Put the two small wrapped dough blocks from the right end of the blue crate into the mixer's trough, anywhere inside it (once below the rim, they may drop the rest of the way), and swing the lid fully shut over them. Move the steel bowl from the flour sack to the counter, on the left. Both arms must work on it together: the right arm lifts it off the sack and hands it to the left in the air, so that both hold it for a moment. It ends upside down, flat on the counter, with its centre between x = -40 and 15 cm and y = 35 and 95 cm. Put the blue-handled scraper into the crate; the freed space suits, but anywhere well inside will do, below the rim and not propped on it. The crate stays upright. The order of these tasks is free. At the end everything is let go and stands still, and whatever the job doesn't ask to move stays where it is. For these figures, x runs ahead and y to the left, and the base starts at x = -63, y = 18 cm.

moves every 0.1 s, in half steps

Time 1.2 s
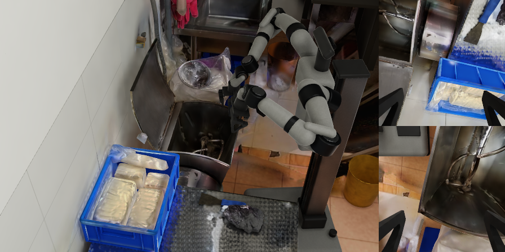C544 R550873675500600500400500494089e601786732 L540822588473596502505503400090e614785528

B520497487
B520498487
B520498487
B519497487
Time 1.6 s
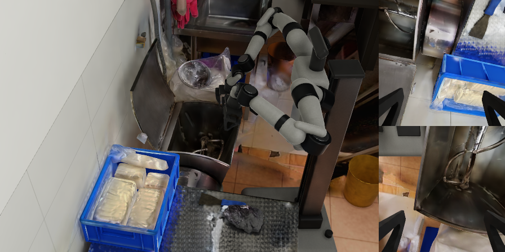C544 R546873677500600500400500497089e599786734 L534822591473596502502503400090e606785529

B519497487
B519497487
B519497487
B519497487
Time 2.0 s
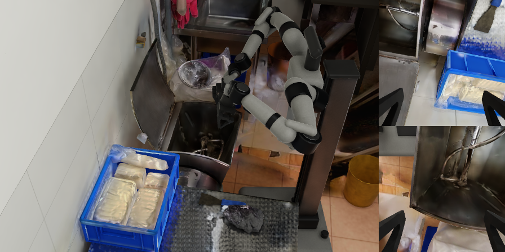C544 R542873680500600500400500500089e597786735 L528822595473596503499503400090e598785530

B519497487
B519497487
B520497487
B520498487
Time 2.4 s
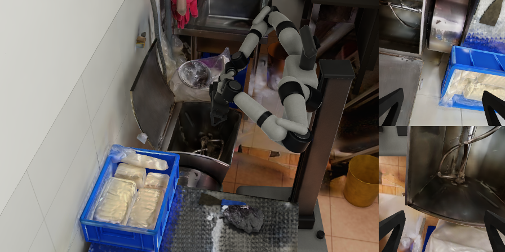C544 R538873683500600500400500503089e594786737 L522822598473596504497503400090e590785532

B520498487
B520498487
B519497487
B519497487
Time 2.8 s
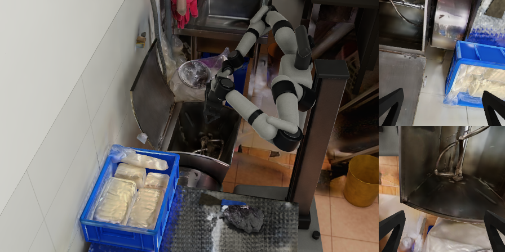C544 R535873686500600500400500505089e592786738 L517822601473596505494503400090e583785533

B519497487
B519497487
B519497487
B519497487
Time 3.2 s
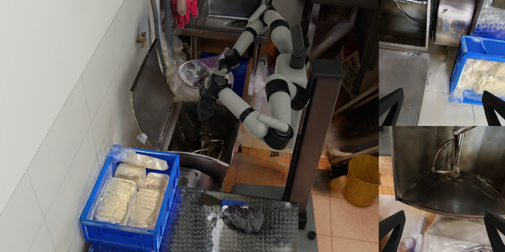C544 R531873690500600500400500508089e590786740 L510822606473596505491503400090e575785535

B520497487
B520497487
B520497487
B519498487
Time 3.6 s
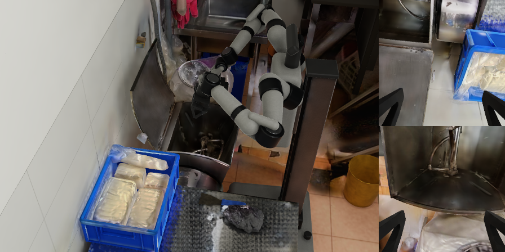C544 R528873693500600500401500511089e588786742 L504822610473596506488503401090e567785538

B519498487
B519498487
B519497487
B520497487
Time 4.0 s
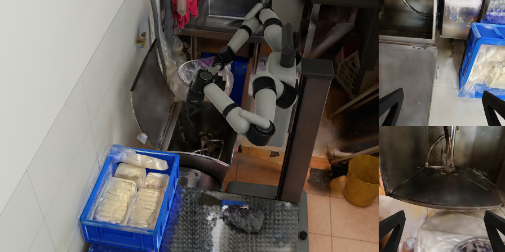C544 R525873696500600500401500513089e586786743 L500822613473596507486503401090e561785540

B520497488
B520497488
B515498491
B509499495
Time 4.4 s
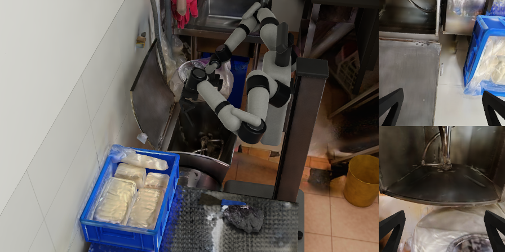C544 R522873700500600500401500516089e584786745 L494822617474596507484503401090e553785542

hold
hold
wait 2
R505488503 L506510491
R505476507 L513518481499500496500
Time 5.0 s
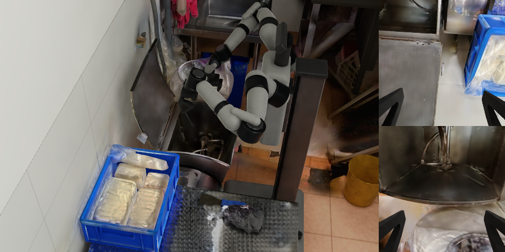C544 R521873700500600500401500516089e584786745 L493822617474596508484504401090e553784542

R510456512 L526536463497502492500
R511442516 L534548453496502489500e558412504
R516430524e550426485 L545568431491502485490
R519424529e561422479 L548566425494502487490
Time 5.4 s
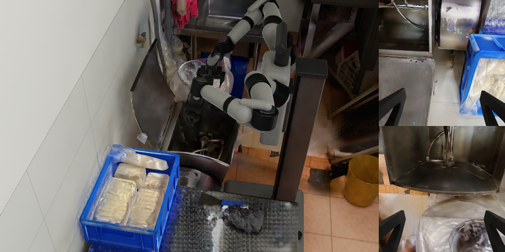C544 R525862702501600498401501515089e592776744 L500834607482598507482504402082e564769543

R515416540503502508500 L550568416492502489490e554420527
R516416546504502510500 L558580417493502483500
R533428549501502508500 L557576421493504483492
R533434561502502514500 L558576423493504483494
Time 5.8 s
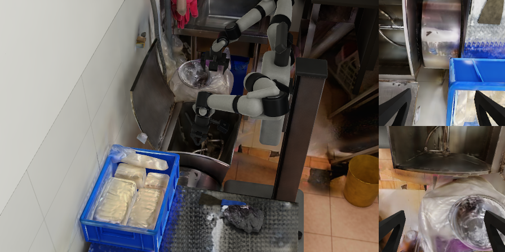C544 R528849710496600500401496515089e607766740 L509847593489599503481501402072e571759546

R542448578503504520500 L559578423495504483491
R545458585506504523500 L558578425497502482495
R545468592507504527500 L556578423495502483492e503520491
R541470592507504529500e614524433 L553578420495500485495e500528488
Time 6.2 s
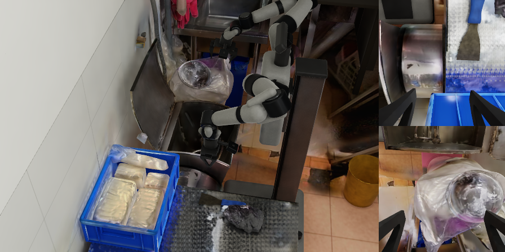C544 R538840726480598501403480514089e633761727 L523866574504600498479499402059e572759547

R540476590507506527500e597538442 L547572431498504486491
R530468588509504529500 L543570432498504486495
R522470569506502525500 L544568439498500486494
R528488554503502518500 L544560452500500486500
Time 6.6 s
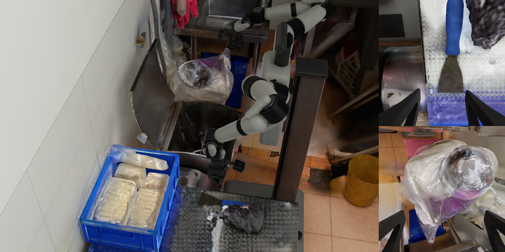C544 R544836740464593505408464515089e647766718 L531879560513599495476498403050e570764545

R520492545502502514500 L527540467501502492500
R514492534502502512500 L520530476499500494500
R507496517501500506500e515518493 L509514492
R503498508e510516496 L504506499e505510495
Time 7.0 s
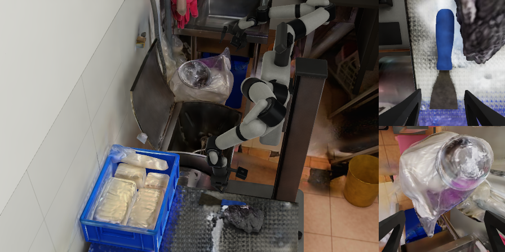C544 R547835746459591506411458516089e650768715 L534884556516599494476498403049e568766544

R499496504 Le508508497
L494498503
L490496500
L495498497
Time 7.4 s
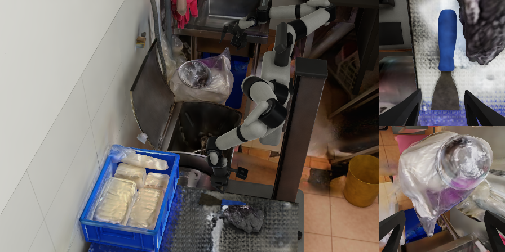C544 R546835746458591506411458516089e650769715 L534884556516599495476499403049e569767544

hold
hold
hold
L502516498
L504530497
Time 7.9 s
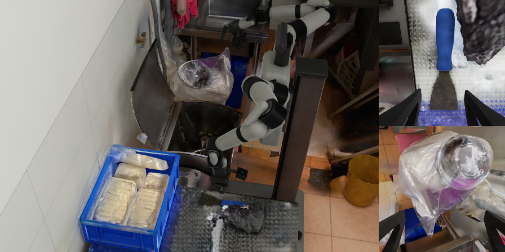C544 R546835746459591506410458515089e650769715 L534885555516599494476498403049e569768544

L508552497502498498500
L514566500
L514562500
L513550504
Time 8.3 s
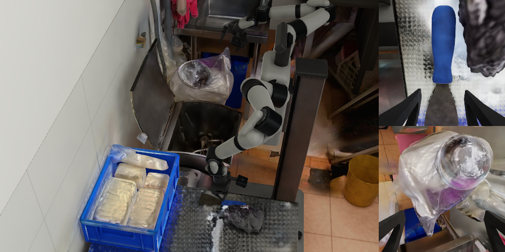C544 R546835746459591506410458515089e650769715 L535895554517598495477499403049e565775542

L511544502
L511544502
L513542504
L513540504
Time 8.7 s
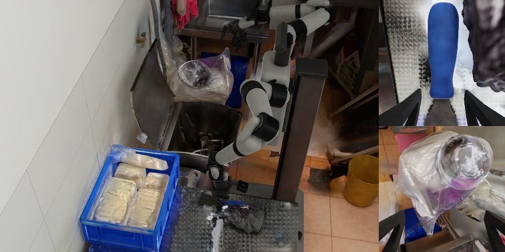C544 R546835746459591506410458515089e650769715 L536903554517598495477499403049e564781541

L509524503502500498460
L505512503502500498460
L502504502500500500466
L502504502500500500472
